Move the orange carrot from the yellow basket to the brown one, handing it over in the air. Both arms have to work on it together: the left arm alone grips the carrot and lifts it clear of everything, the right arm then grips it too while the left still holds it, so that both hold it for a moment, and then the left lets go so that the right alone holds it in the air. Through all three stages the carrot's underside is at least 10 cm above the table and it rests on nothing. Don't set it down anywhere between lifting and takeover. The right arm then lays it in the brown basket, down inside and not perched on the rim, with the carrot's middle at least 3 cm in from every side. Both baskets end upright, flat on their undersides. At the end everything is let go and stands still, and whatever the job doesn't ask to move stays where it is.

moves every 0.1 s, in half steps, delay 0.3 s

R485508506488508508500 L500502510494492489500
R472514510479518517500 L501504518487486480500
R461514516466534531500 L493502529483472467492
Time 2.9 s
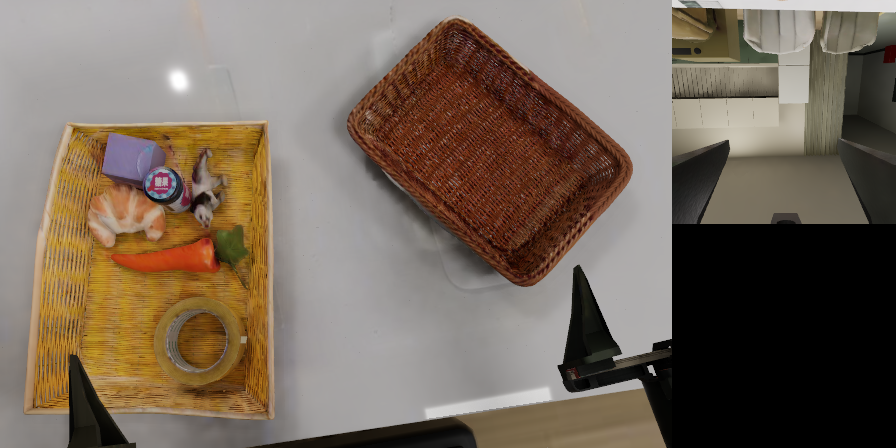C579 R555618271480513597402499480094 L431614250480513597402497480094

R454512523459546540500 L490504537479462458492
R449516526456552545493 L489516539476458451490
R447520526456554547493 L492526537476458449493
R444528521454550547493 L494542534474458449491
R440534516450548546500 L495550532472460451493
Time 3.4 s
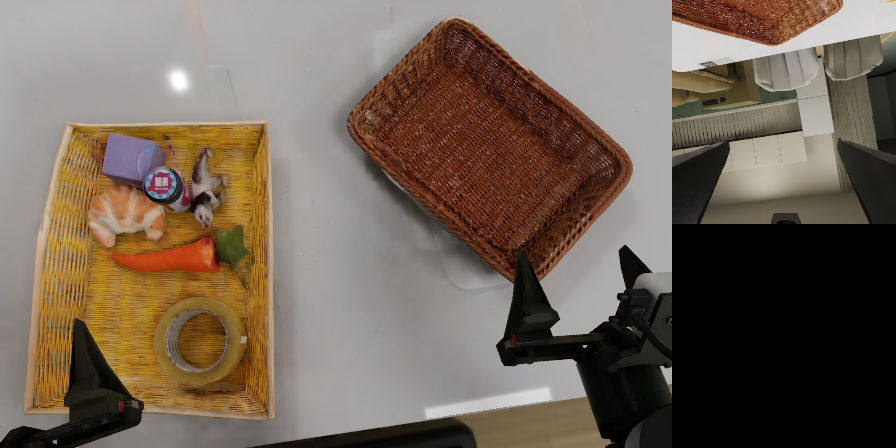C579 R543624274494541591403477504091 L432618257470538587409517462084

R441538514448548544495 L495562530472460451491
R437540512446546544500 L499570528472460451493
R437540512446546542500 L502578527470462448491
R437540512444546541500 L502582527470462448494
R438540510444546541495 L504594525470462450491
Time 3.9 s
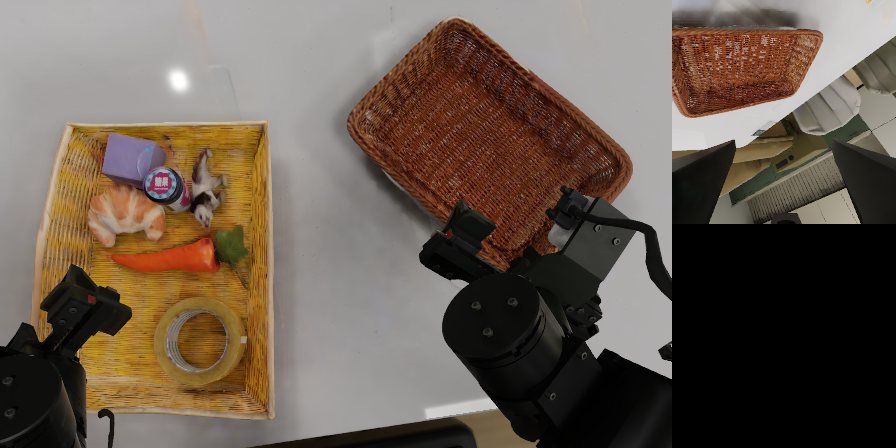C579 R527631280503574567425457551082 L432632265468570563438535430070

R436538508445544539495 L504602523470462450493
R434538507443544539494 L505610521470462450491
R434538507443544539500 L505616521470462450494
R434538507443542539495 L505624517469464452491
R434536507443542539500 L506628515469464452493
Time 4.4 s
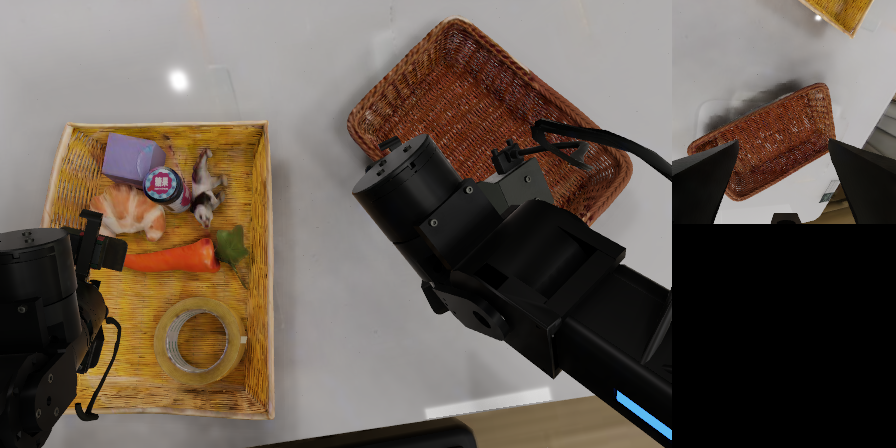C579 R510639285490595530464468588076 L433655272487593535477532408055

R447528503452534531500 L505602509476472463494
R462522500464526520500 L503574505482480475500
R482514497480514509500 L502538500490490488500
R497510495490506500500 L499518492493496495500
R503506496494504497500 L500508490
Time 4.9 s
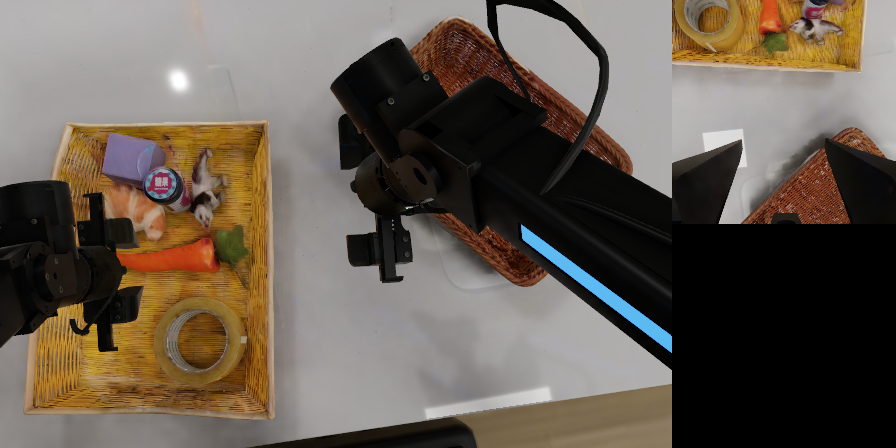C579 R495646289466594501497498600072 L434680277513598516509515402045

R505508497494502497500 L498508488
R505508495494502497500 L498510488
R505508495494502497500 L498510488
R503506496 L498506489
R502504498 L497504495
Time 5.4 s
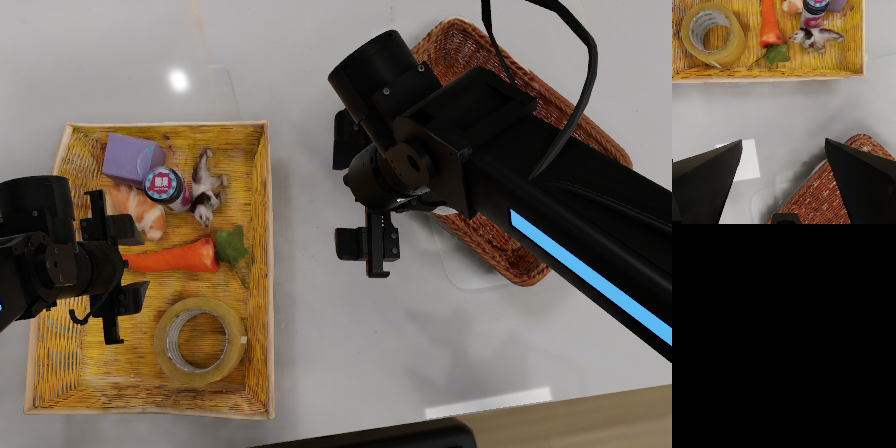C579 R495646289465594500500500600071 L435681278515598516511514402044

L498502498
hold
hold
hold
hold
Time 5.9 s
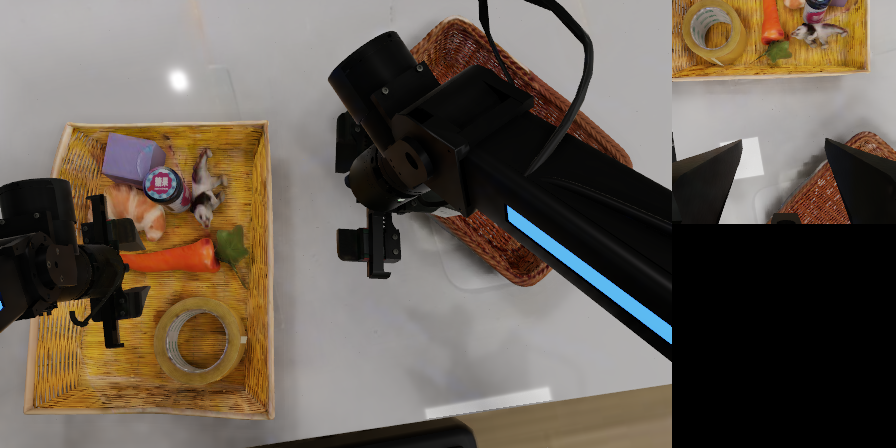C579 R495647289466594498501502600071 L434682276515598514511512401044

L496524510
L491546519500500502500
L493562519
L496564522504498503500
L501554518
L506544515
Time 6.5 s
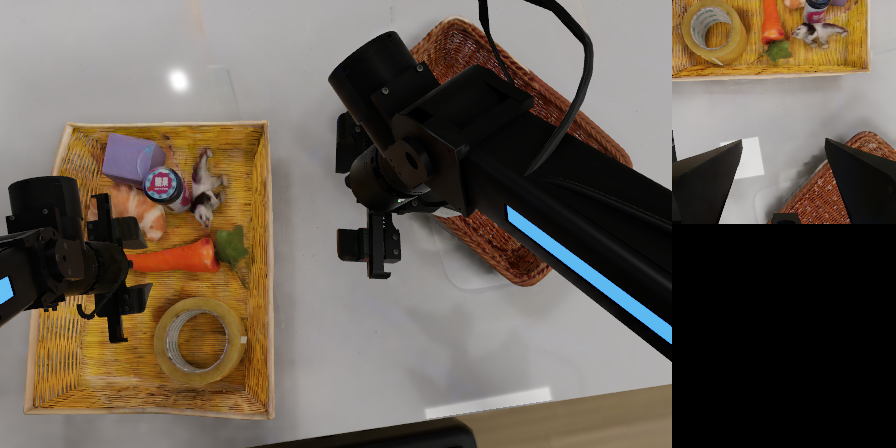C579 R495647289466594498501502600071 L433690278514598512511511401044

L504526511
L503516507
L499506504500500500460
L500502502500500500460
L500502500500500500471
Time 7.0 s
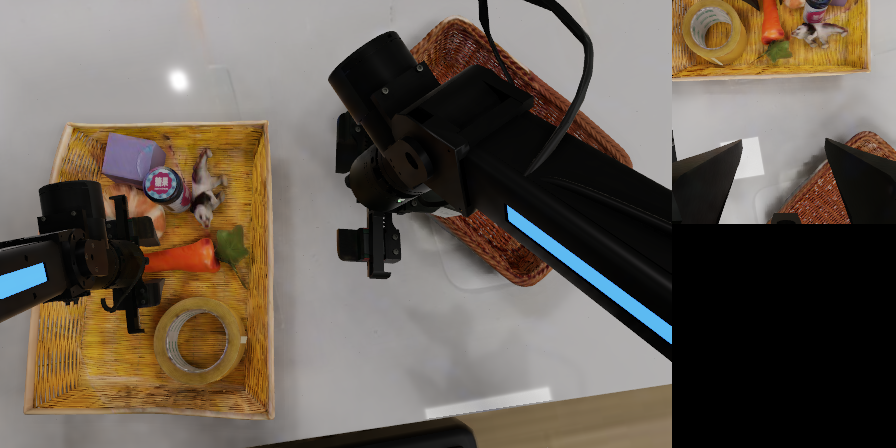C579 R495647289466594498501502600071 L434699281514598514511512401044

L500502500500500500474
L500502500500500500474
L500502498500500500474
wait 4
L500480498
L501460496
L500426498
L500402498
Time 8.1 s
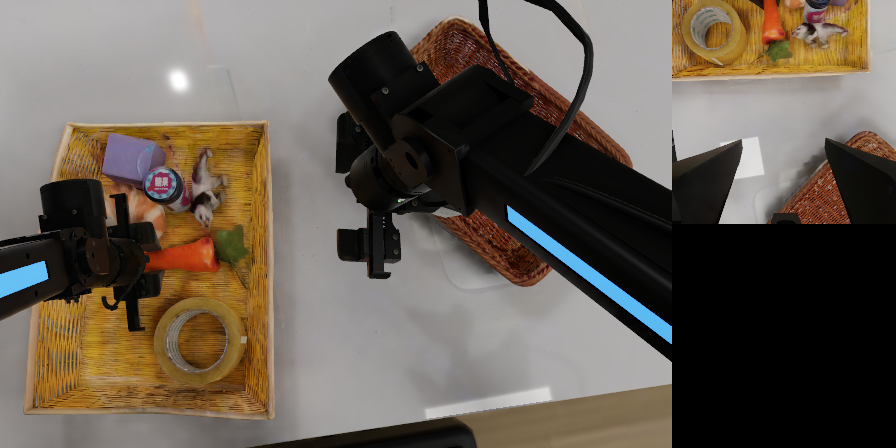C579 R495647289466594498501502600071 L434699280514598514511512401026

L511386496
L522380491
L555394497498504500490
L585410504
L607444514496504497490
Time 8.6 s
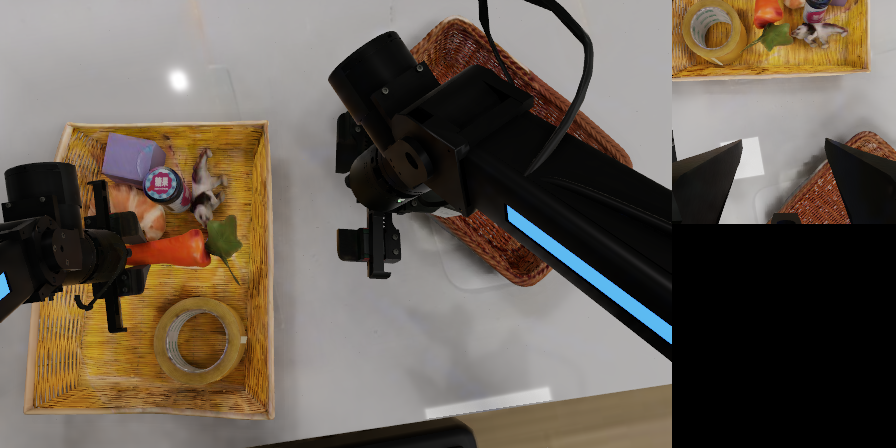C579 R495647289466594498501502600071 L436676280513598515511514402026

L618470522498504498490
L620488524498504500490
L620496524498502500490
L594498520
L566498515498500500490
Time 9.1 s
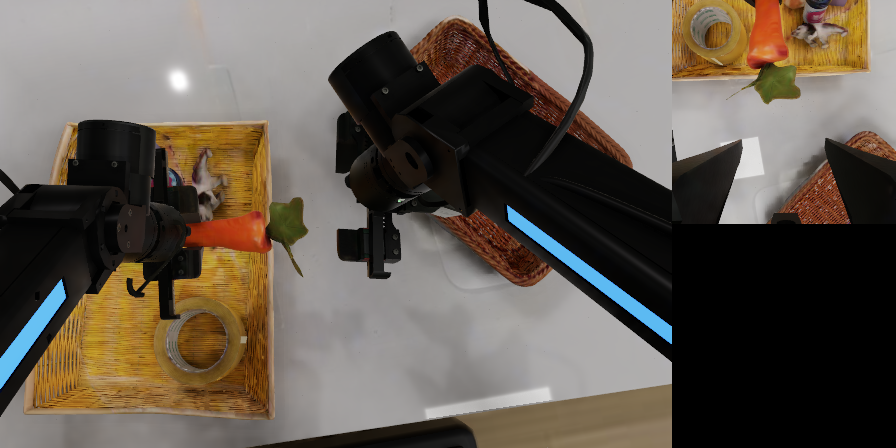C579 R495647289466594498501502600071 L461664285514598513504513401026

L527496509
L508496501
L498496500
L498496502
L498496502
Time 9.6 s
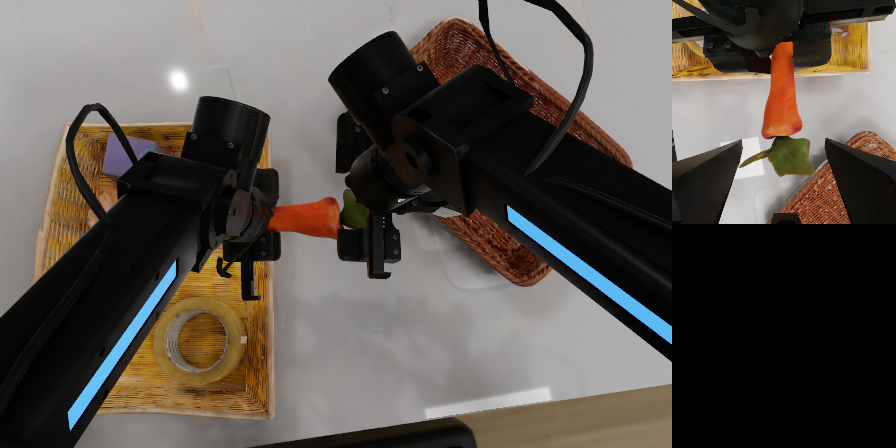C579 R495647289466594498501502600071 L476665288515598513502513401026

L500496502
hold
hold
hold
hold
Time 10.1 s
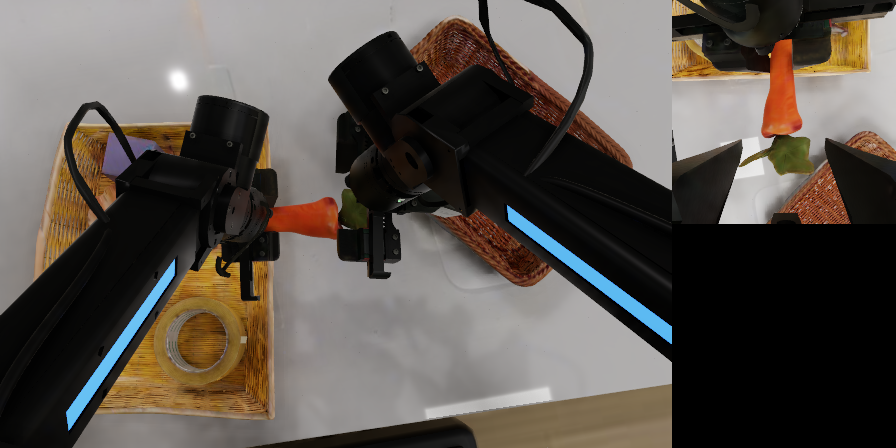C579 R495647289466594498501502600071 L476664288515598512503512401026

R492522499502498502500
R486544498
R481558495501496504495
R476558496501498504495
R476548500501498504495
R480538501
R486522500
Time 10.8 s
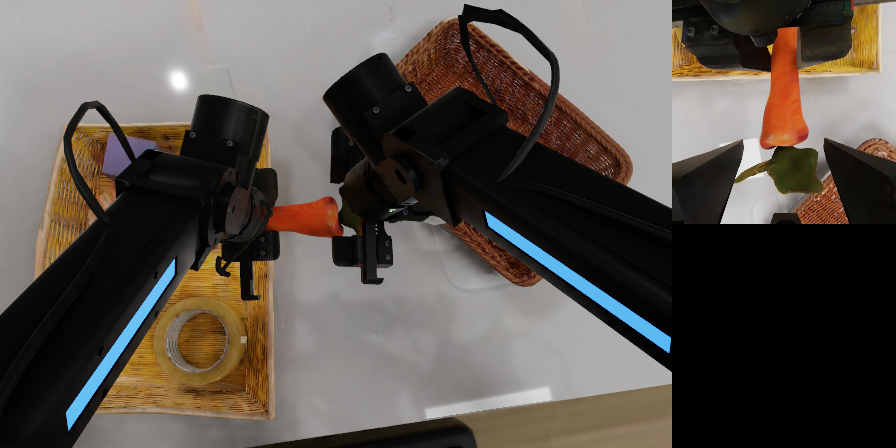C579 R493657288465593498500502600067 L476664288515598512503512401026

R492514501
R494506499502500500460
R496504497500500500460
R498502498500500500460
R496502497500500500460
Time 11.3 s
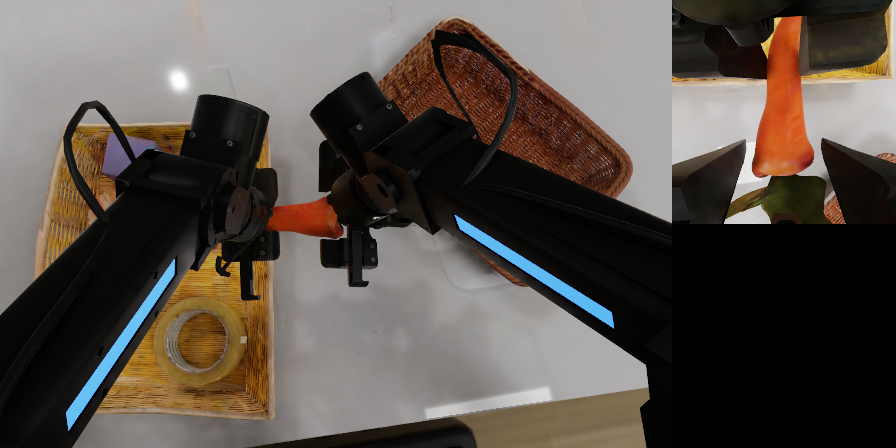C579 R490662288464593498499502600057 L476664288515598512503512401026

R498502500500500500460
R498502500500500500460
R498500500
hold
hold
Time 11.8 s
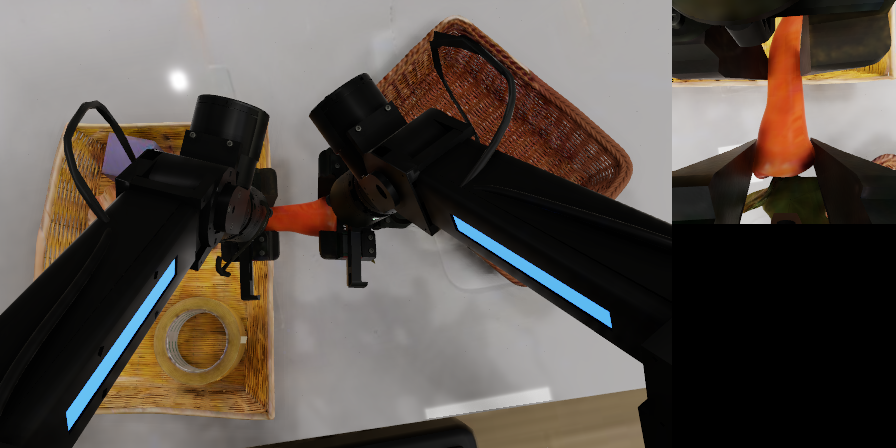C579 R490662288463593498499502600045 L476664288514598512503512401026

hold
L502500500500500498533
L502500500500500498533
L500500500500500500526
L498500500500500502507
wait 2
L496500499
L491472494500500502507
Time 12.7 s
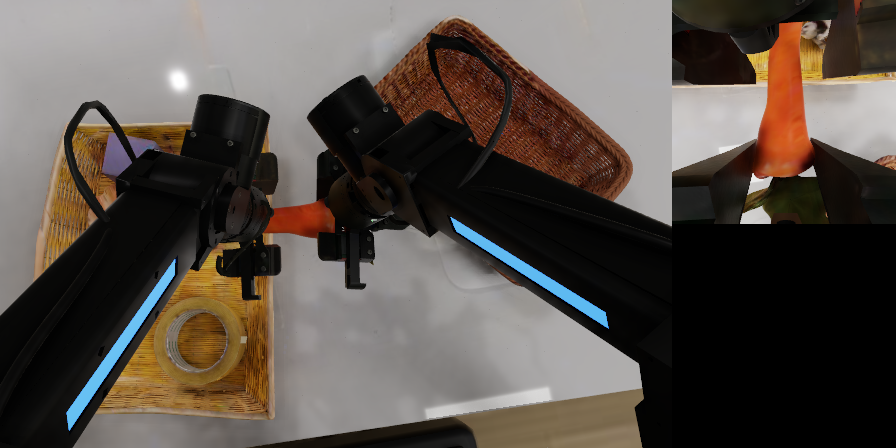C579 R490663288464593497499503600045 L476664288515598512503512401058

L487442492500500500507
L451430480502500500516
L416434468500500500513
R526502513502502500490 L384466454496500501516
R553502525502506500490 L376492453496502499510
R588504543500510500490 L395504458498504498511
R609504553500512500490 L416502470500506498507
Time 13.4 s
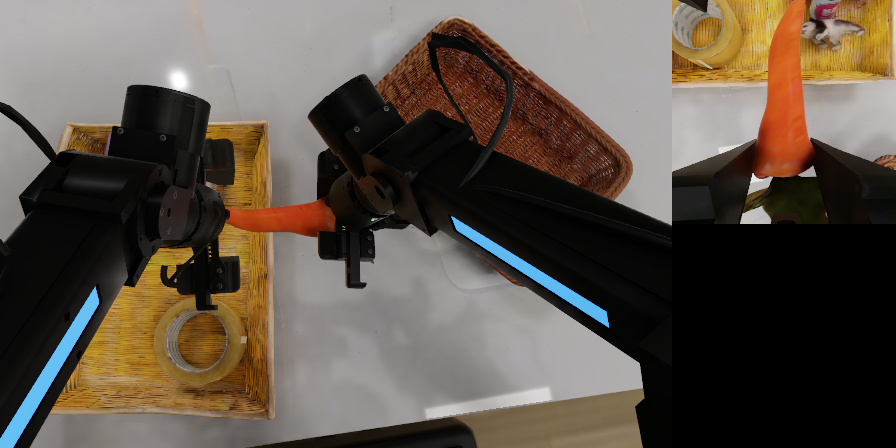C579 R491663288463593498500502600045 L461650283514598514505513401081

R617506554500512502490 L444500481502506498506
R617506552498512502490 L458500485
R615506550498512502490 L483498493
R613506549498510502490 L496498497
R609522549498510502490 L504500499
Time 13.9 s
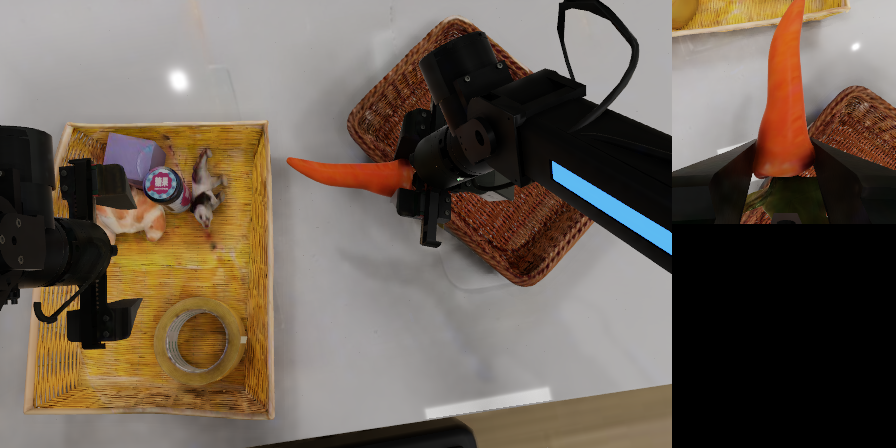C579 R518663302464593504514501599045 L441651276514598513505512401093

R606536548498510502490 L504500499
R580576534498506502490 L504500499
R553606521500504502490 L504500499
R519612509
R501598506
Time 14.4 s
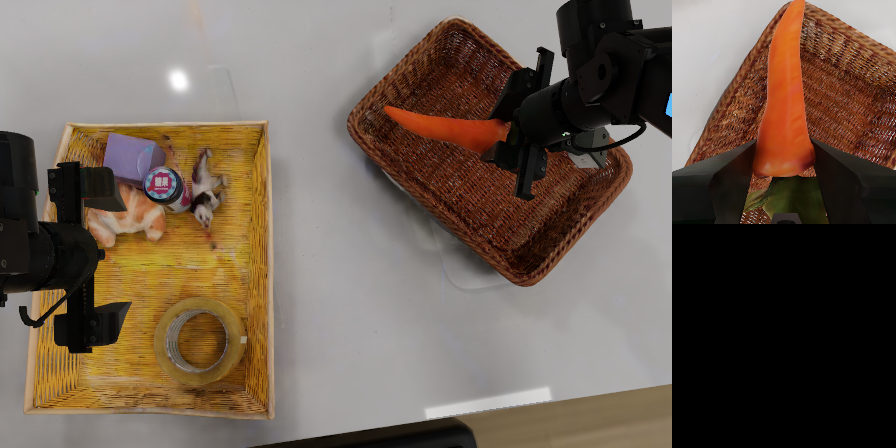C579 R543669314465593507525502597045 L440651275514598513504512401094

R493576503
R496562501
R495538503
R496524501
R496512499
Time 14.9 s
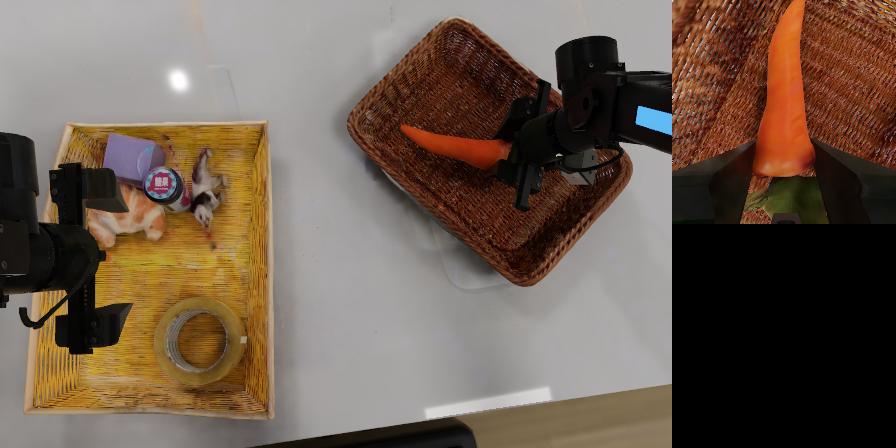C579 R548693316465593508526502596045 L440651275515598513504512401094

R496506497
R497504495
R497504495
R497504495
R495504495
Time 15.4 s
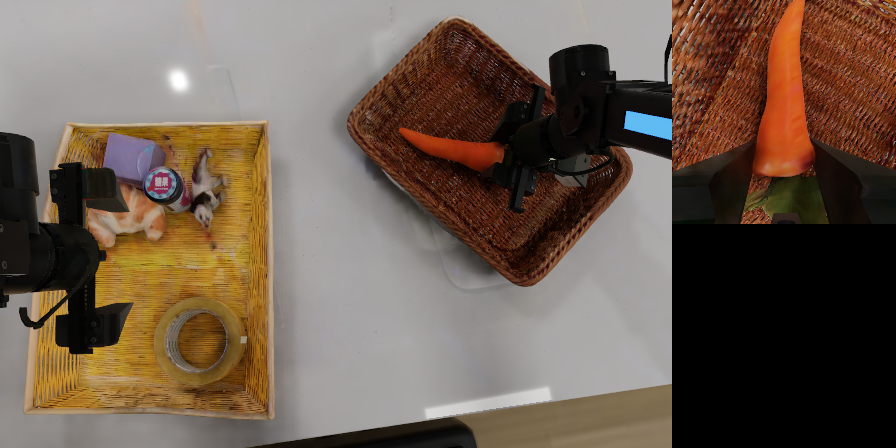C579 R548696316464593508526501597045 L440651275515598513504512401094

R497504495
R499504496
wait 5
R500500500500500500519
R500500500498500500519
R500500500500500500516
hold
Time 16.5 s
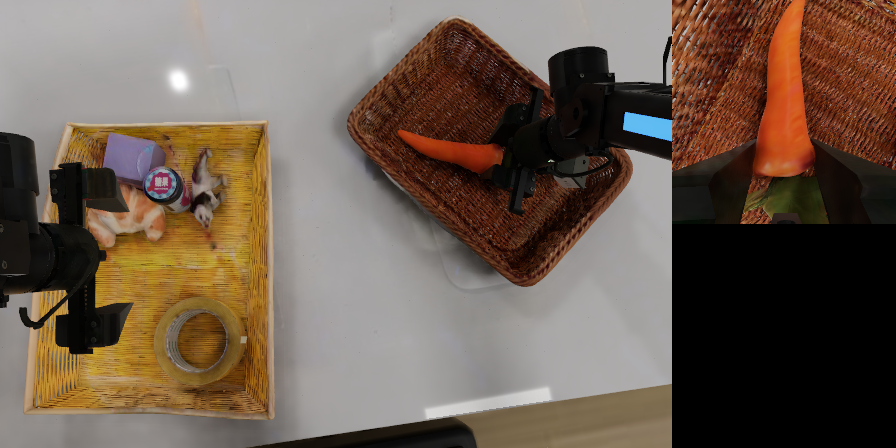C579 R548696316464593508526502597046 L440651275515598513504512401094

hold
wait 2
R504478501
R506456499
R517424495500500500506
R524404488498500500506
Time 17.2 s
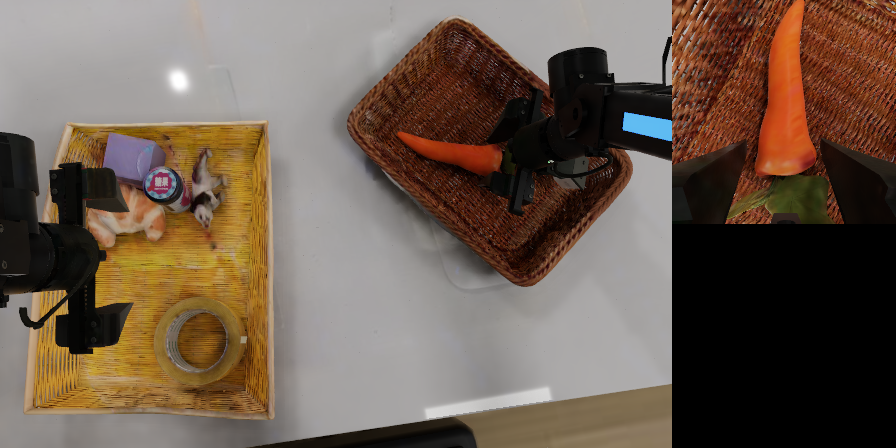C579 R548696316464593508526502597063 L440651275515598513504512401094

R541392472498500500519
R549388460498500500517
R543410461498500500517
R534432467498498500510
R518466479496498499505
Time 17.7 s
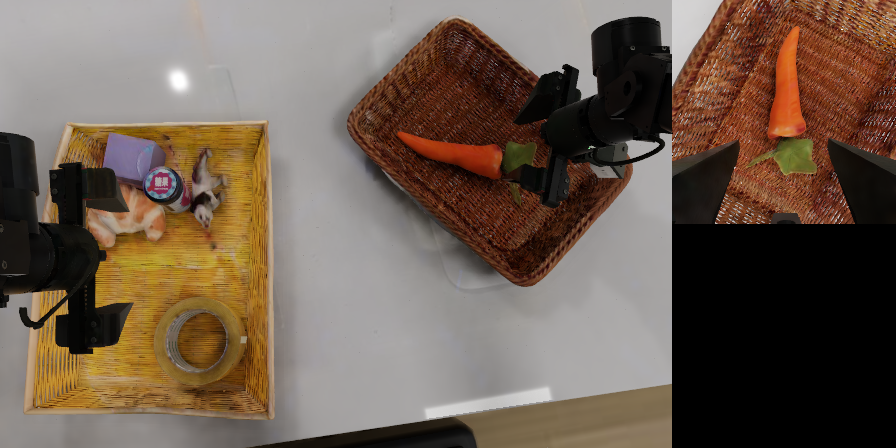C579 R554672312464593509525501597084 L440651275515598513504512401094

R504488488
R501498496
hold
hold
hold
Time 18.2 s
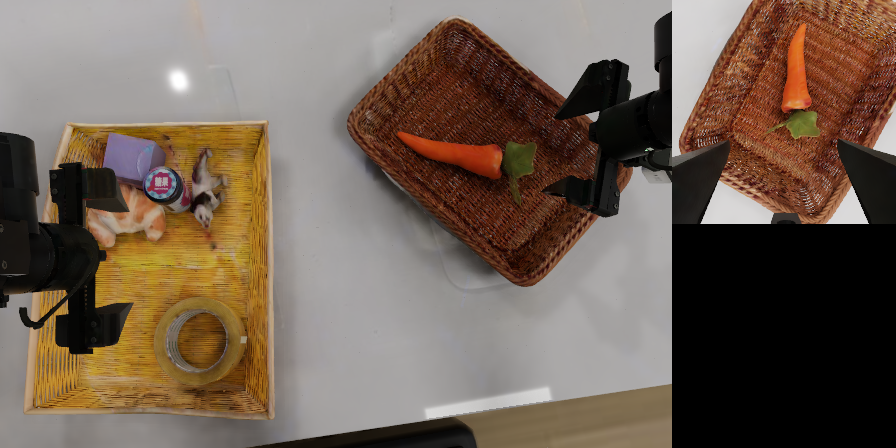C579 R559664308464593507525502597093 L440651275515598513504512401094

hold
hold
hold
hold
hold
hold
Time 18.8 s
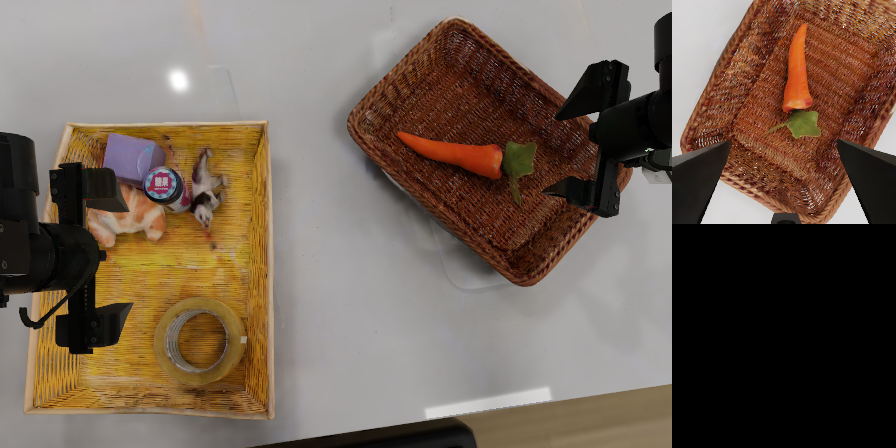C579 R559664308464593507525502597093 L440651275515598513504512401094

hold
hold
hold
hold
hold
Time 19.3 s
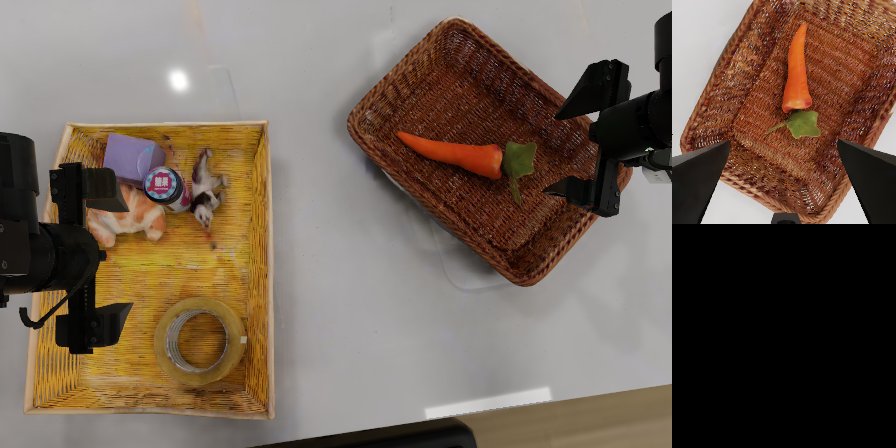C579 R559664308464593507525502597093 L440651275515598513504512401094

done
